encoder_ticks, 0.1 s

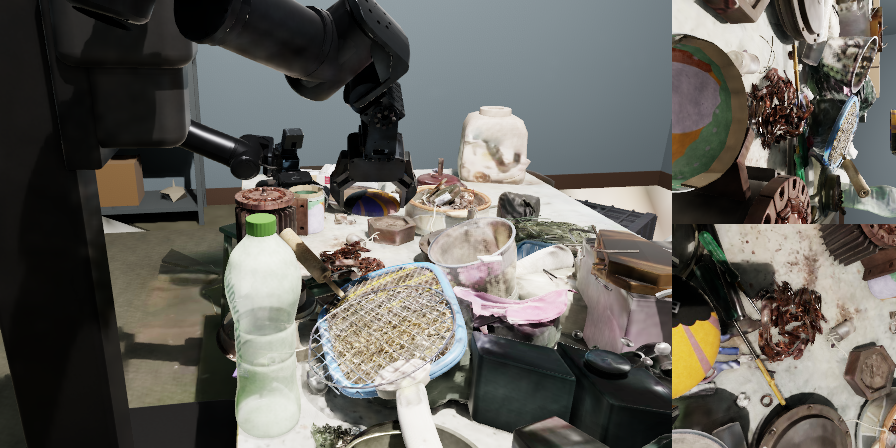R joints -12 -87 34 -126 -33 28 45, 334 -281 202, 9 50 -86, 98 -17 0, 87. L joints 18 23 -3 -83 3 -21 -71, 283 147 51, 18 -93 -32, -98 -19 1, 106. Camera 133 -1102 476, 16 92 -34, 99 -17 1
1912,1060,2439,618,1667,2366,2557,87,2248,2305,2011,1101,2079,1811,1240,106

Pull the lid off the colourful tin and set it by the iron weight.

1912,1060,2439,618,1667,2366,2557,46,2255,2309,2017,1076,2087,1822,1237,106
